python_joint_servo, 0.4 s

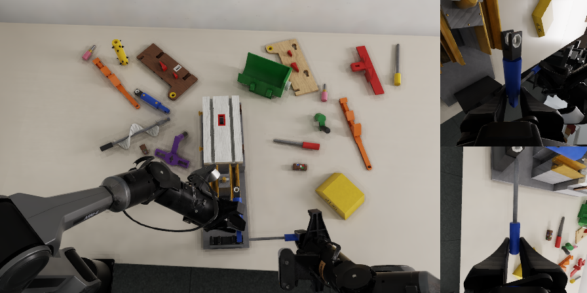R joints 93 57 -14 -45 46 24, 102 -150 84, 47 22 -85, 86 8 50, 14. L joints -45 91 -36 -75 44 22, 118 -9 109, -21 -71 -67, 1 -69 72, 20. Camera -3 12 840, 38 3 -93, 5 -100 -1
right.servo_j([1.625, 0.993, -0.247, -0.779, 0.794, 0.423])
right.gripper.move(0.014)
left.servo_j([-0.786, 1.581, -0.622, -1.310, 0.764, 0.388])
left.gripper.move(0.020)

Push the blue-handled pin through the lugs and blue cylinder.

right.gripper.move(0.000)
left.servo_j([-0.788, 1.583, -0.616, -1.294, 0.749, 0.387])
left.gripper.move(0.006)
